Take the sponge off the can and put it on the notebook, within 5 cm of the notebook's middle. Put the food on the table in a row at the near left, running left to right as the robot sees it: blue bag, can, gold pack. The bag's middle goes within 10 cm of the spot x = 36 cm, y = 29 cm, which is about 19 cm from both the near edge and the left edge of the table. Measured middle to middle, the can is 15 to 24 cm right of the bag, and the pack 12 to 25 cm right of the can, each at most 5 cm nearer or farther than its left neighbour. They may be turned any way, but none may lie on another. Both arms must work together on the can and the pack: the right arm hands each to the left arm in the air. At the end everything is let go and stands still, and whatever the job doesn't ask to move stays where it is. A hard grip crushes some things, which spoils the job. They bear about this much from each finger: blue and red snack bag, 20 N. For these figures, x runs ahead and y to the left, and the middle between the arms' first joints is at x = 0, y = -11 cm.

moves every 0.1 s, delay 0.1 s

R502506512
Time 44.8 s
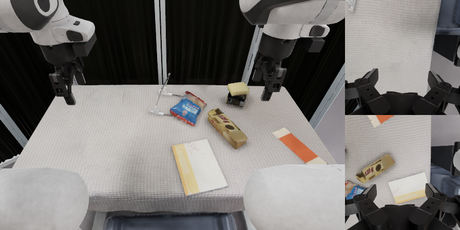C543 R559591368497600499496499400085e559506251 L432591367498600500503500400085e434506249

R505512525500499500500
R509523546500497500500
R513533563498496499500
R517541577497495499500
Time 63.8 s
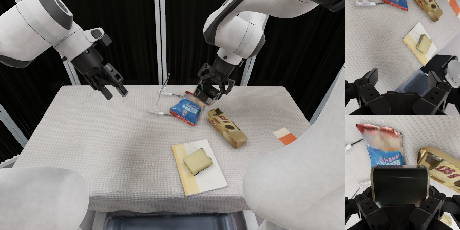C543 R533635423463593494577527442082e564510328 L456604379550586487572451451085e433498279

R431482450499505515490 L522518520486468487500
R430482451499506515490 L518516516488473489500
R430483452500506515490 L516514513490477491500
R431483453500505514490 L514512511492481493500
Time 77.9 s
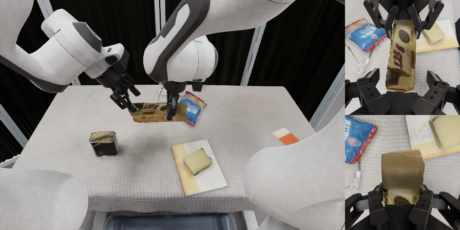C543 R494631390482598499503499400054e550501307 L468617388553585502503500400080e435498289

L501501502
L501501502
L501501502
L501501502
L501501502
L501501502
L501501501
L500501501
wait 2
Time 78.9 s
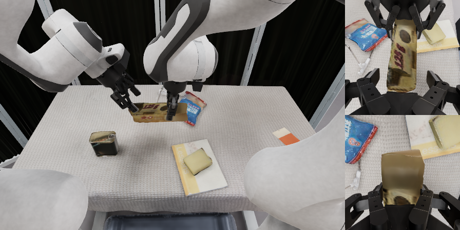C543 R494631390482598499503499400054e550501307 L469618389553585502503500400080e435498289

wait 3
L506508500500501499500
L511516500
L517523501500502498500
L521528502501502497500
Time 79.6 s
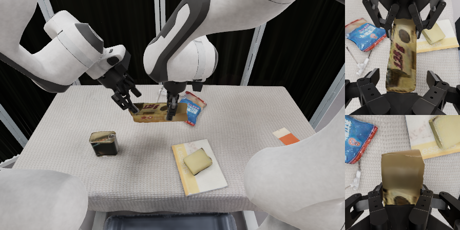C543 R494631390482598499503499400054e550501307 L470619388552585501502499400080e435498291

L523530504501502496500
L523530505502502495500
L517521506502501496500
L511512506502500497500
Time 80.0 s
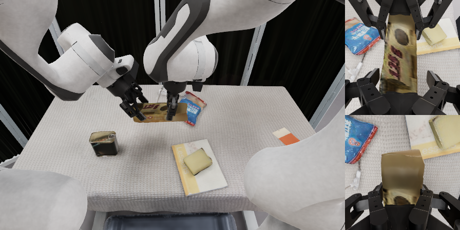C543 R494631390482598499503499400054e550501307 L475628388554584498500498400080e436499298

L506504506502499497500
L504499506503499497500
L504497504503499497460
L504498503503499497460
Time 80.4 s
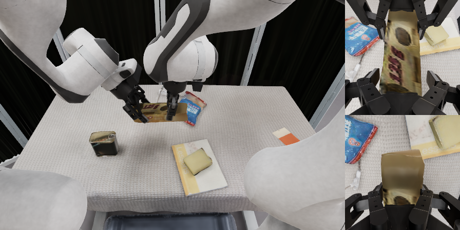C543 R494631390482598499503499400054e550501307 L476630389554584497499497400080e437500302

L503499502502499498460
L502500500502500499465
R499498501 L501500499501500499475
R499498501 L501500499501500500475
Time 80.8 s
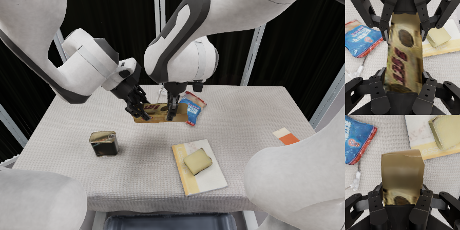C543 R494631390483598499503499400054e550501307 L477630390556583499500499400054e437500302

R498499500 L501500498500500500475
R498499500 L501500498
R498499500 L500500498
R498499500
R498499500
R498498500500500501531
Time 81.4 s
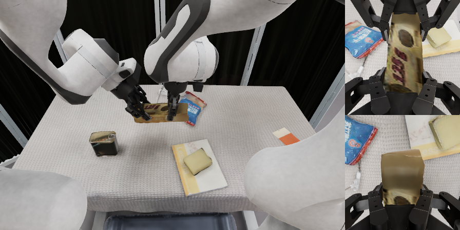C543 R495631390483599499503500400054e550501307 L477630390556583500500500400055e437500302

R498498500500500501531
R497498500500500501531
R498498500500500501523
R503485500500501500510 L497499501
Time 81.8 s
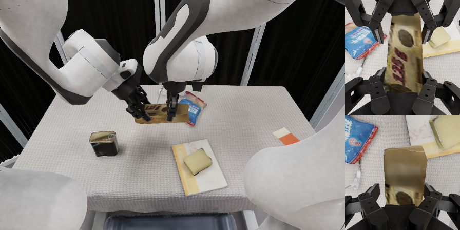C543 R494631390483598499503500400080e550501306 L478630389556583499499500400055e437500302

R508472500 L496498502
R516462507501493500500 L497498502
R523457514503484500500 L497498501
R534470530506469501488 L497500500500506500490
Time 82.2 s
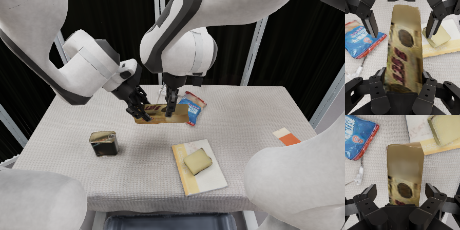C543 R494624391481598499505500400085e548500302 L477630389556583500500500400055e437500302

R541486542507457503488 L497503499500514500490
R545502552507447505479 L496507498500526500490
R547514558506442505490 L494511498499535501490
R545520562505439506482 L493516501499541501490
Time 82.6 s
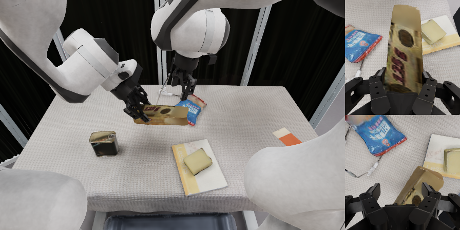C543 R504616402481598502546511412068e549500301 L477630388555583494486502401055e437500303

R541523565504438507491 L492520503498544501490
R540523566504438508482 L492523503498546502490
R540522567505438508491 L491523503498546502490
R541521567505438507482 L491522503498546502490
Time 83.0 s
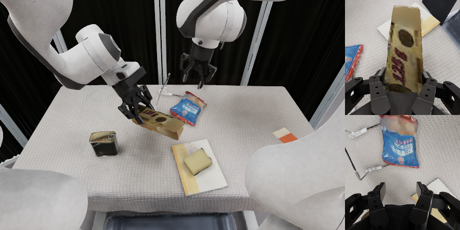C543 R517618419478598497588518456050e561505318 L475634387547584473446503416055e437503313

R542521566506437507491 L492521502498546502490
R542522566506438507482 L493522501498547502490
R543523566507438507490 L493524501499547503490
R536533564506445506481 L493531501499544503490
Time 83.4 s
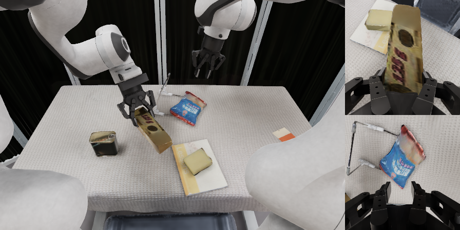C543 R529620437478597491595524520032e573516334 L472639386530585456415503448055e438508323

R530543561505452505489 L493536501499540503490
R513558549502467504482 L493541501498534503490
R499570539500480502491 L493543501498530503490
R491575529499489501485 L494533503498521503490
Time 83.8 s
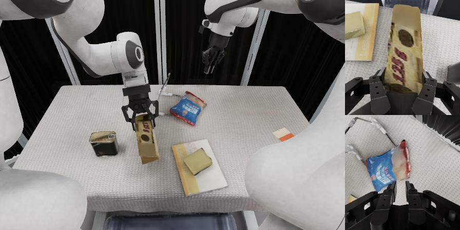C543 R536627452478597488576525560013e578532348 L471648385512585449401503483055e441513331

R489576523498494499493 L496521505499513503490
R494569519499496499491 L497511506500507503490
R500563516500497498500 L496504507501505504490
R506556512 L496502506501504504490
